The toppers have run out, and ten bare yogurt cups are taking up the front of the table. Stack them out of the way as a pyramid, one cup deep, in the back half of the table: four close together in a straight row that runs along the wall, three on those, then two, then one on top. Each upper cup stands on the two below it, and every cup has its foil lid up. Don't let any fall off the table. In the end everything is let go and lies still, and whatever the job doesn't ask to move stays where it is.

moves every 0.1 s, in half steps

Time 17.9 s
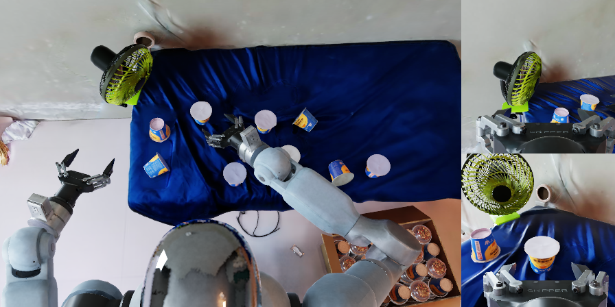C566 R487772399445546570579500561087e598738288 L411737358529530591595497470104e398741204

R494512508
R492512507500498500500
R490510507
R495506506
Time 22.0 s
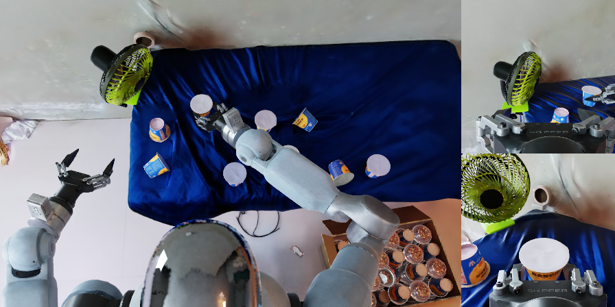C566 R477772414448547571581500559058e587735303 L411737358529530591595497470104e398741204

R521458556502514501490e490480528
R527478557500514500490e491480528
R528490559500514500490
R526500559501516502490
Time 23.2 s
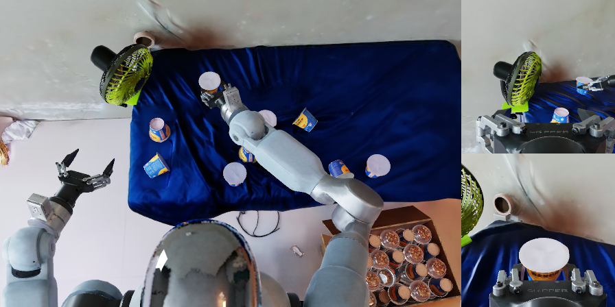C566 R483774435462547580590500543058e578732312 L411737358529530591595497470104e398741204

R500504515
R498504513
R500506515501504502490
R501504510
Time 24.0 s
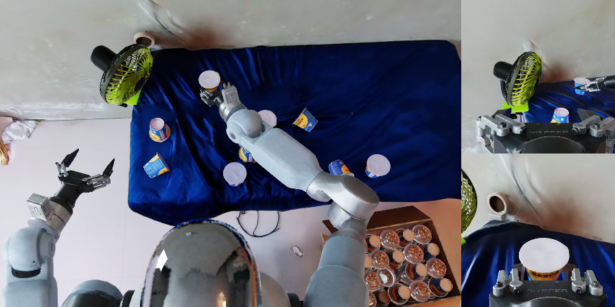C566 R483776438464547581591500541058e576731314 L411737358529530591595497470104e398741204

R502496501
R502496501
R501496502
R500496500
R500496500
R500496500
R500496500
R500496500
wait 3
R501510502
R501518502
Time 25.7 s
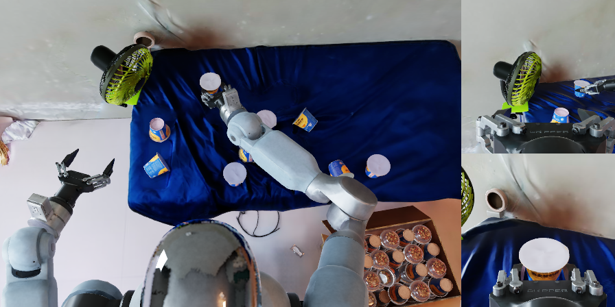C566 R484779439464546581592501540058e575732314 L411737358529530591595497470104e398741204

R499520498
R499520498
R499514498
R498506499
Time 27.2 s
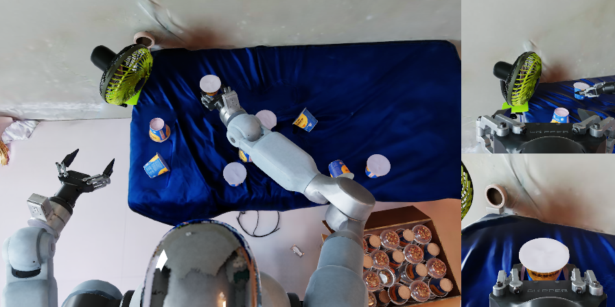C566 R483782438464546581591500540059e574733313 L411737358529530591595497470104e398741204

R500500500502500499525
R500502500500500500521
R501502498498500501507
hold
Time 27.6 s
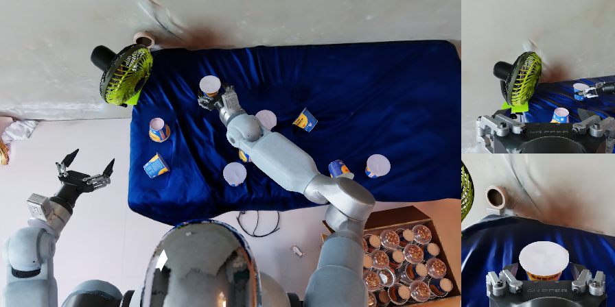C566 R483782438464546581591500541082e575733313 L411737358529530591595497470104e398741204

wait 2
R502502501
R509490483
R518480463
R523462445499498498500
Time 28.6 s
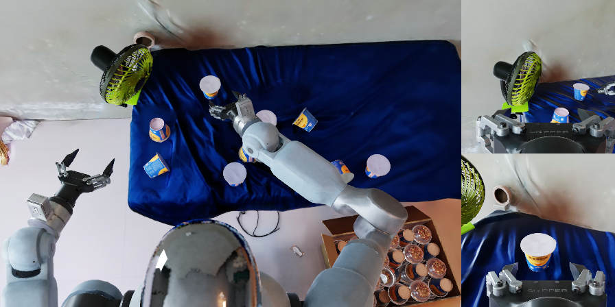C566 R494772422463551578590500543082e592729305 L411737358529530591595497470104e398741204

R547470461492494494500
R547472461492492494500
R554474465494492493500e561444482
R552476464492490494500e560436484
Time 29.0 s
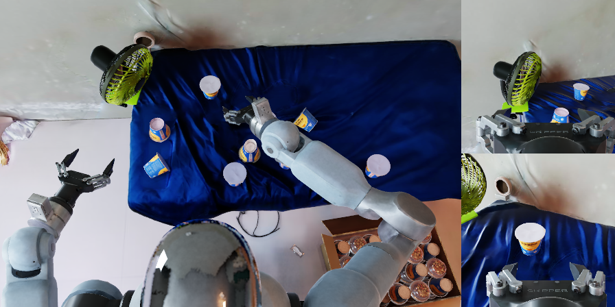C566 R505768414461558572588499548082e603721300 L411737358529530591595497470104e398741204

R554480463491490492500
R552484464492492494500
R551488462490492495500
R555488461489490493500e545430476
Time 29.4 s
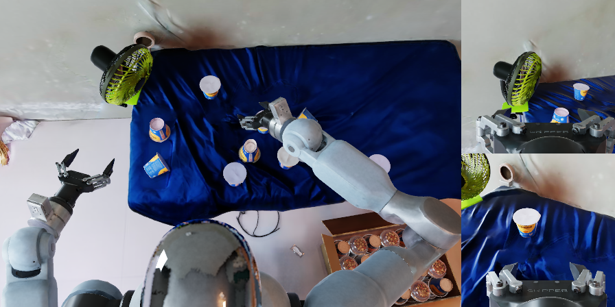C566 R516766405459565564584499554082e613711294 L411737358529530591595497470104e398741204

R555484467492492494500e544426479
R557488467494492493500
R554496463492492494500
R549498469492494494500
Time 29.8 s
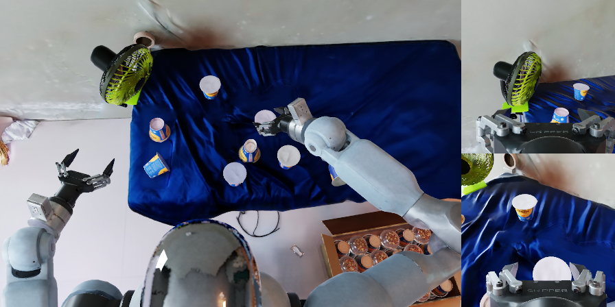C566 R528764398458570558581499559082e620700288 L411737358529530591595497470104e398741204

R534496480494496495500e518458484
R524510489e511462495
R519518494499496498500
R517524493
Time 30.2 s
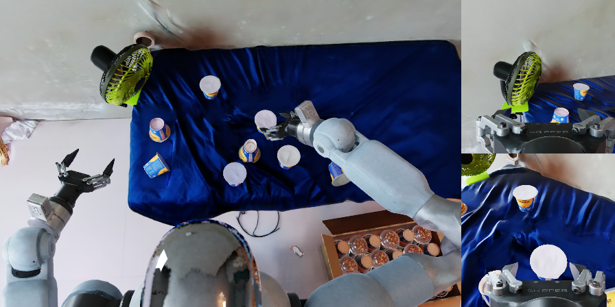C566 R532766395458572555579500561082e623695286 L411737358529530591595497470104e398741204

R516518499498500499500
R512516497e502482506
R512518497497500497500e500476506
R515512500
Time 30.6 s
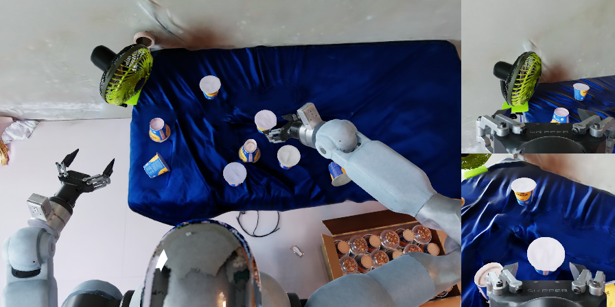C566 R534769394458573553579500562082e623692286 L411737358529530591595497470104e398741204

R511510501
R510512499499498498500
R508510500
R506506500e499488504
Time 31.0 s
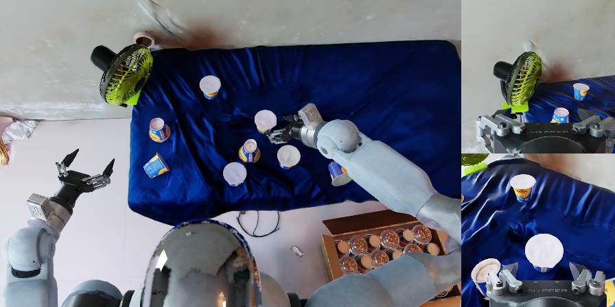C566 R535771394458574553578500563082e623692286 L411737358529530591595497470104e398741204

Re499488504
R502498501
R502498501
hold
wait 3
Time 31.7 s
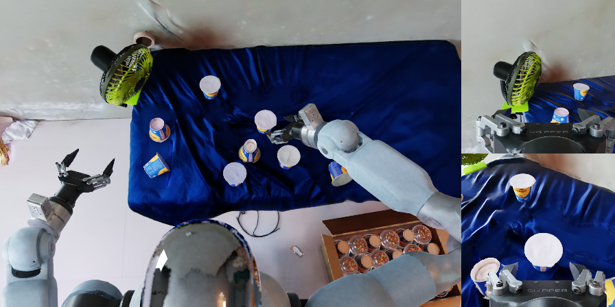C566 R536771394458574553578499562082e623691287 L411737358529530591595497470104e398741204

R490520515500500500515
R481536527500500500515
R482544524498500501511
R496528514
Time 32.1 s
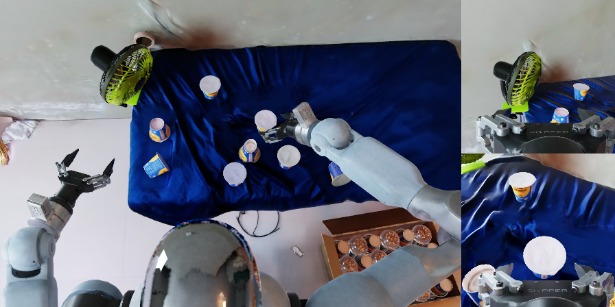C566 R532776398458574553578500563096e620693292 L411737358529530591595497470104e398741204

R496522514
R492524515e486492525
R491526511e486490525
R497516511
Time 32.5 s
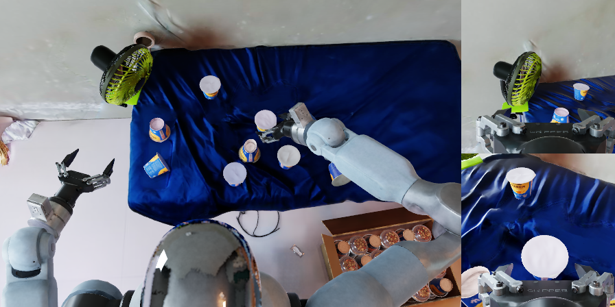C566 R530780400458574552578500563096e618693296 L411737358529530591595497470104e398741204

R495512512
R495512510
R496516507
R496516507e490492515
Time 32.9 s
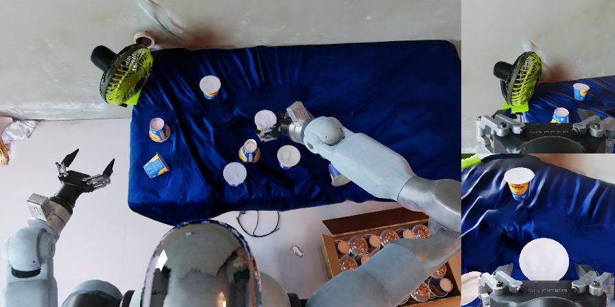C566 R529782402458574552578500563096e616693298 L411737358529530591595497470104e398741204

R497514505e492488515
R502506506
R501500504
hold
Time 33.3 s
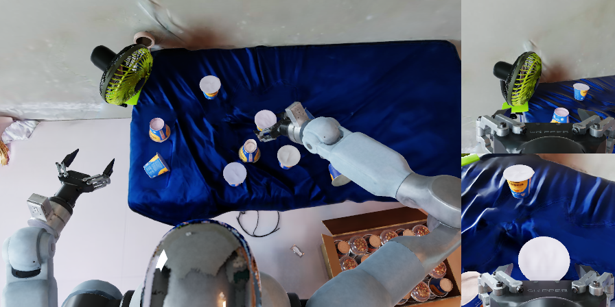C566 R529783403458574552578500563096e615692300 L411737358529530591595497470104e398741204

hold
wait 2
R500500500500502500460
R500502500500502500460
R498502499500500500460
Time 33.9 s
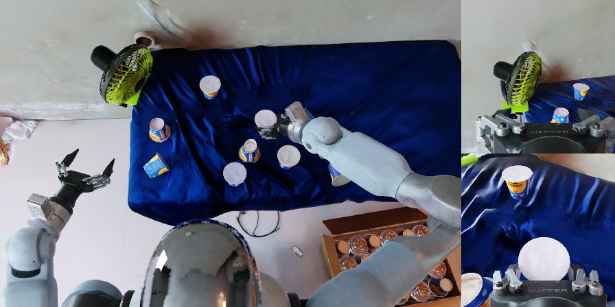C566 R529783403458574553579500562069e615692300 L411737358529530591595497470104e398741204

R499502498500498500470
R499502498500498500470
R500502500500500500470
R500478500
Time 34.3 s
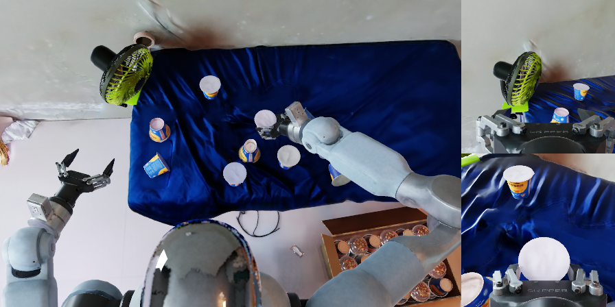C566 R529783403458574552578500562069e615691300 L411737358529530591595497470104e398741204

R502456499
R493428512
R485416521502498501490
R472436540502494501490
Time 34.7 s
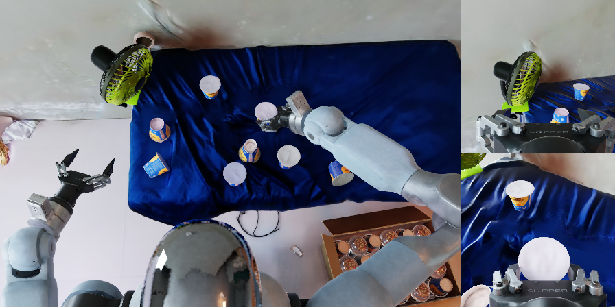C566 R527771405458574552578500563069e615687301 L411737358529530591595497470104e398741204

R460464556502494501490
R464480561502494499490e456480557
R467486564502494499490e454476555
R470490567501496498490
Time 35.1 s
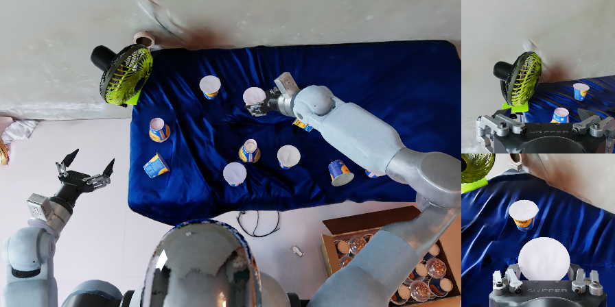C566 R518768416455574549574500567069e607684311 L411737358529530591595497470104e398741204

R469496563500496500490
R469500563500496500490
R472508567502496499490
R471510558502496499490
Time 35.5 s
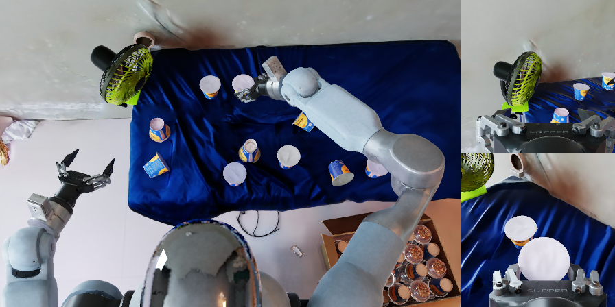C566 R510768428452574547571500571069e596685321 L411737358529530591595497470104e398741204

R488510537e460488528
R491516528e467490522
R491518526501498498490
R486518523
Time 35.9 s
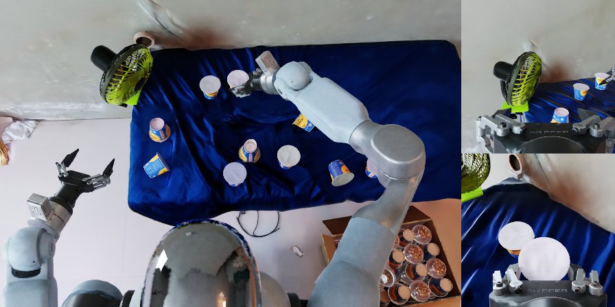C566 R506771433452574547570500572069e588684326 L411737358529530591595497470104e398741204

R492520517
R494516514
R493512511
R495512510500498500490e480494510
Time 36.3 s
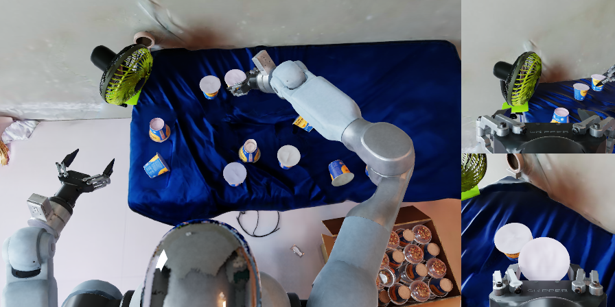C566 R504774436452574547570500572069e584686328 L411737358529530591595497470104e398741204

R497512509e480492510
R498508513
R495504512
R497502505
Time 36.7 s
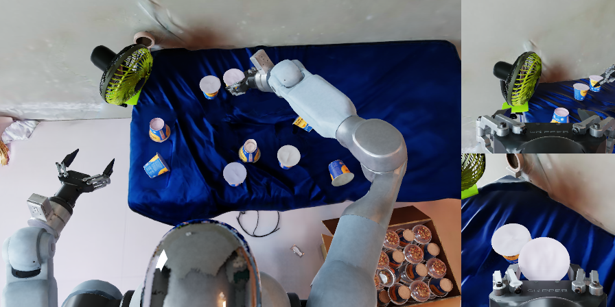C566 R503775438452574547569499572069e581685329 L411737358529530591595497470104e398741204

hold
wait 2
R500514500
R498524501
R498526499
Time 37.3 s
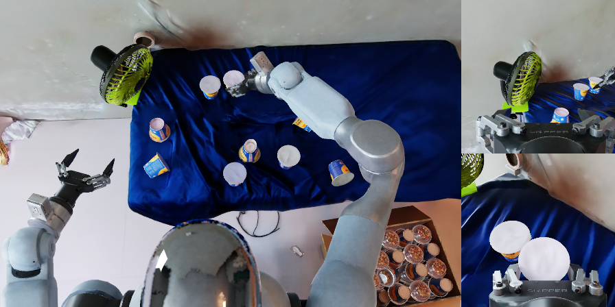C566 R503778438452574547569500572069e581687330 L411737358529530591595497470104e398741204

R498520499
R498516501
R498516501
R498516501
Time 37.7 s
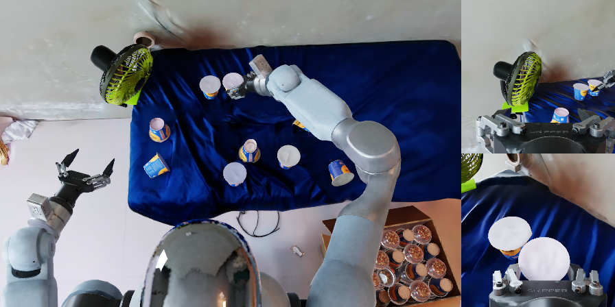C566 R503781438452574547569500572069e579689330 L411737358529530591595497470104e398741204

R498516501
R498510499
R499504498
hold
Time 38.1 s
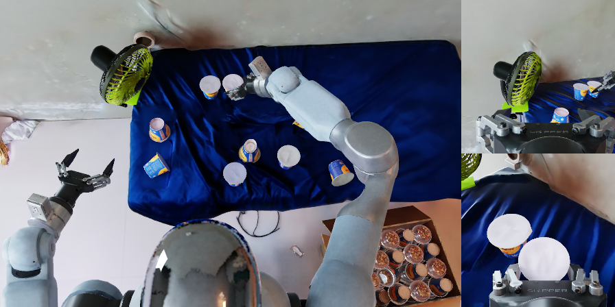C566 R503783438452574547569500572069e579690330 L411737358529530591595497470104e398741204

hold
hold
R500502500500498500514
R500502500500498500514
R501500502500500500512
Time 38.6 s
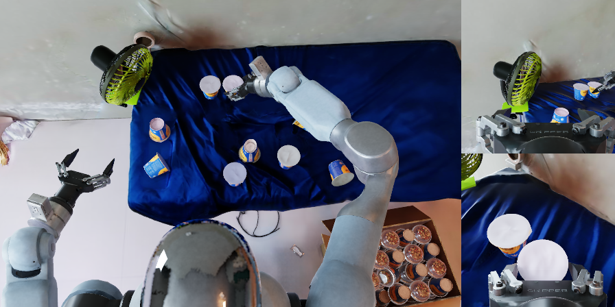C566 R503783438451574546569500572080e579690330 L411737358529530591595497470104e398741204

R499502498500500500505
hold
hold
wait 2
R511484488
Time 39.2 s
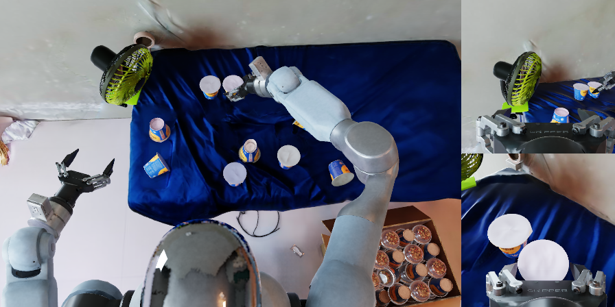C566 R503783437451574546569500573082e580689329 L411737358529530591595497470104e398741204

R523464479
R533436471503496497500
R531422464507492496500
R535440456510486491500
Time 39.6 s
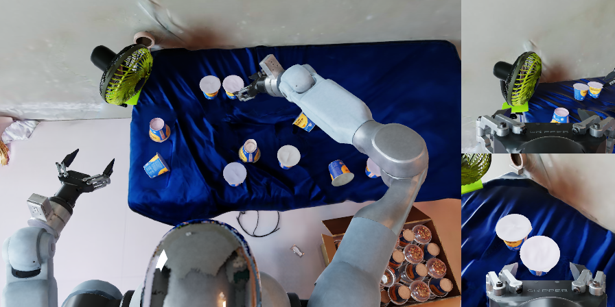C566 R511771431452574547566495575082e591681324 L411737358529530591595497470104e398741204

R539466449511480486500
R529482456509484489500
R531484457511482488500
R538484451514476485500
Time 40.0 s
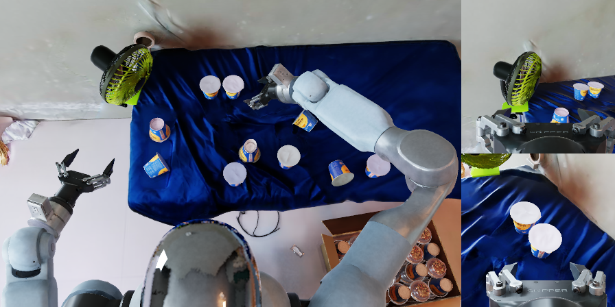C566 R519767422453574547554482582082e600675317 L411737358529530591595497470104e398741204

R530490468509486489500
R524492468509484489500
R531490457516476483500
R547492455517476480500e545488453
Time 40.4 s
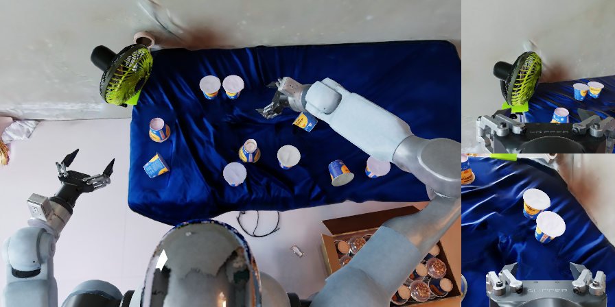C566 R528766414455575548539468586082e607670310 L411737358529530591595497470104e398741204

R538492451515474481500e541492455
R533490455516474483500
R533490457518474482500
R535494456515474481500
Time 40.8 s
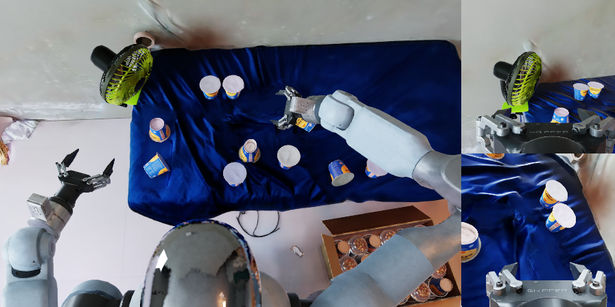C566 R536765405456575549516453587082e614668301 L411737358529530591595497470104e398741204

R534494459515474479500
R532492461515474481500
R532494459515474481500e528500454
R534496461515474479500e528504452
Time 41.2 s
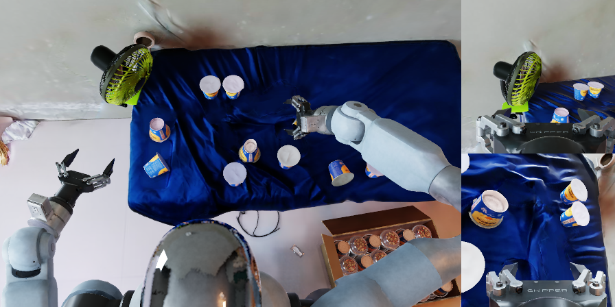C566 R544765397459577549491443581082e620667292 L411737358529530591595497470104e398741204

R530492462515474481500
R531490464515474481500
R533496463515474481500
R533494463515474481500
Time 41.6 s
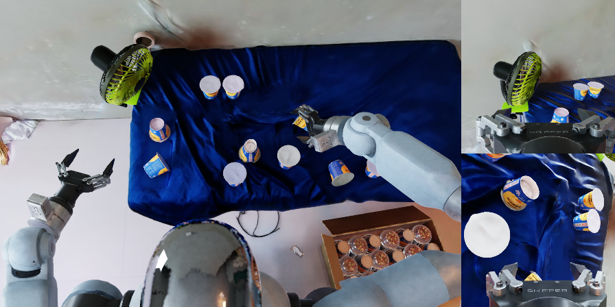C566 R552764390460577550466437570082e625667282 L411737358529530591595497470104e398741204

R535496463513474480500
R533494463513474480500
R533494463515474481500e520520442
R535496463515474481500e519526438
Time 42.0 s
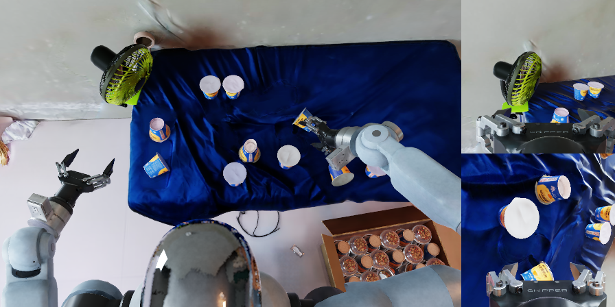C566 R560764382462577551444437554082e629670271 L411737358529530591595497470104e398741204

R533496463513474481500
R533494463513474480500
R535494463515474479500
R536496460515474479500
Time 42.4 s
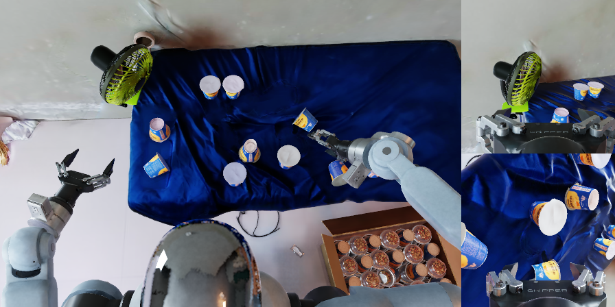C566 R568763374465578551425444534082e631675258 L411737358529530591595497470104e398741204

R536496460513474481500
R538496460513474481500
R542496458513476480500
R541494456513476481500
